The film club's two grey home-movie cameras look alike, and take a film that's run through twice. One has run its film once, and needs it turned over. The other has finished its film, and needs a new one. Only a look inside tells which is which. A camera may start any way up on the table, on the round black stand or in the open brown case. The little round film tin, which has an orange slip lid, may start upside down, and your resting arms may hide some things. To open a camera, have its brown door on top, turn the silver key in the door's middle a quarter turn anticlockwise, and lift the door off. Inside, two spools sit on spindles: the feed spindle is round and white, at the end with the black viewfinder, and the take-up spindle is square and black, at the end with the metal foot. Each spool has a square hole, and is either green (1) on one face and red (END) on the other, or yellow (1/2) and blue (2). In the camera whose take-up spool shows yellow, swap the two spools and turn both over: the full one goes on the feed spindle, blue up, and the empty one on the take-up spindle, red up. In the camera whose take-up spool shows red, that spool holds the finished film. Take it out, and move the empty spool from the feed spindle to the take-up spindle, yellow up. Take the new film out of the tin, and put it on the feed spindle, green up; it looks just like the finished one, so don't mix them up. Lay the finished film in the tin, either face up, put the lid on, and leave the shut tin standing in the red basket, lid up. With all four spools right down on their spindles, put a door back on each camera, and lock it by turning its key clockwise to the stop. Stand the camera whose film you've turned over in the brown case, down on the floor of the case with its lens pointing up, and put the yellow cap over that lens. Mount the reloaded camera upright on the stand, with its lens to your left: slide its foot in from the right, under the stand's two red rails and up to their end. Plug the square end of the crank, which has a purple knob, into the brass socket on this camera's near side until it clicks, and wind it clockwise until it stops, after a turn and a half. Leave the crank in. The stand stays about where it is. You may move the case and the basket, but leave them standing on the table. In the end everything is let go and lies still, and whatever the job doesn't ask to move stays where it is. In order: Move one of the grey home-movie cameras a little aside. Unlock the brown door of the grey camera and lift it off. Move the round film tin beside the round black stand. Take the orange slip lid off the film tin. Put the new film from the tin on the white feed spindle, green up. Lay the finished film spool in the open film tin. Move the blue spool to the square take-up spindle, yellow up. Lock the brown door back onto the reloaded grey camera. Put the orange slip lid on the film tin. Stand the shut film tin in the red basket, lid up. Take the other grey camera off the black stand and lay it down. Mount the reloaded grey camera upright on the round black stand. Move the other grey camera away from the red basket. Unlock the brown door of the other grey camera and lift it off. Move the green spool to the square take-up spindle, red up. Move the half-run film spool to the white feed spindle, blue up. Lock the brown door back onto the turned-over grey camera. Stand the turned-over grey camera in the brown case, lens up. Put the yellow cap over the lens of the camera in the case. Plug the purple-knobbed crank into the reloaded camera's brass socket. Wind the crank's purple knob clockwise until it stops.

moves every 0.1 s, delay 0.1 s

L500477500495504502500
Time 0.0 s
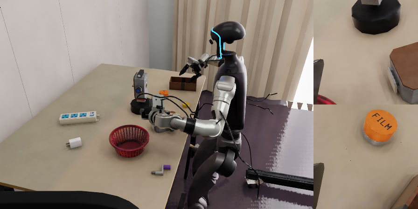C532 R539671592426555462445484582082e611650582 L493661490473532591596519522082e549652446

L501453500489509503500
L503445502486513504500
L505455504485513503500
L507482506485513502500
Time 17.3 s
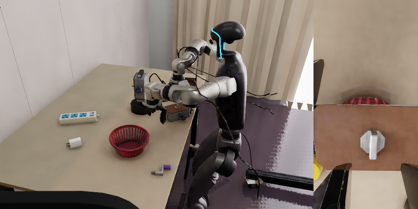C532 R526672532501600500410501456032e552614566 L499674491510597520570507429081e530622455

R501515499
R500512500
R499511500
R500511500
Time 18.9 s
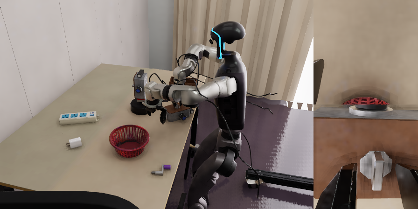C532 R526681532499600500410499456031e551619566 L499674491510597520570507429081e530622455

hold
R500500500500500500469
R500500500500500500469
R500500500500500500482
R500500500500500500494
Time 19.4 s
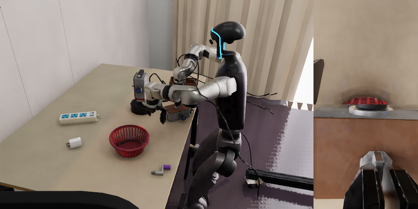C532 R526681532499600500410499456007e551619566 L499674491510597520570507429081e530622455

R500500500500500500494
R500500500500500500494
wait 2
R500501500
hold
R500502500500484500494
R500502500501469500494
R500502501501458501494
R500501501501456501494
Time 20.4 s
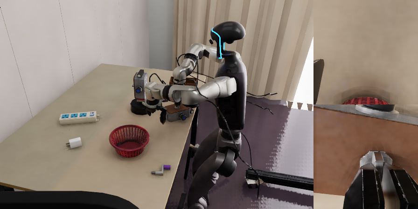C532 R526681532499600500425499433007e551619567 L499674491510597520570507429081e530622455

R500501501501455501494
R500502500502455501494
R500501500501455501494
R500501500501455501494e496507495
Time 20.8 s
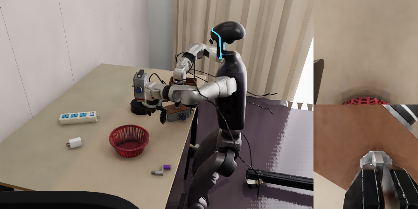C532 R526681532498600500470499404007e551619567 L499674491510597520570507429081e530622455

R500501500501455500493e495508493
R499501500501456501493
R499501501501456501494
R501501501501456500493
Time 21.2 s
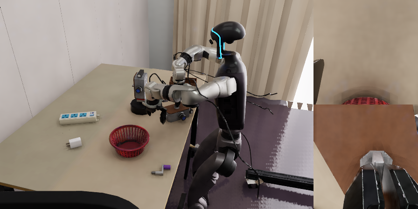C532 R525681531497600499524500403007e549620564 L499674491510597520570507429081e530622455

R501499501501471499494
R501497501501487499493
R501492501
R501487500
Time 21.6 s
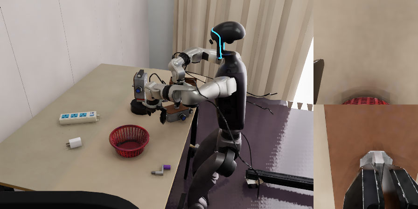C532 R525680531498600499547500412007e548621562 L499674491510597520570507429081e530622455

R500489500
R501493500
R501497500
R501497500
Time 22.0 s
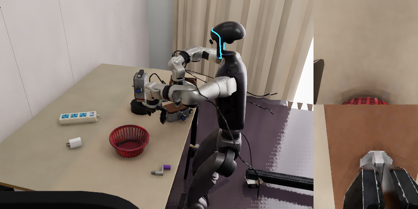C532 R525678531498600499547500412007e548620561 L499674491510597520570507429081e530622455

R500497500
R500497500
R500498500
hold
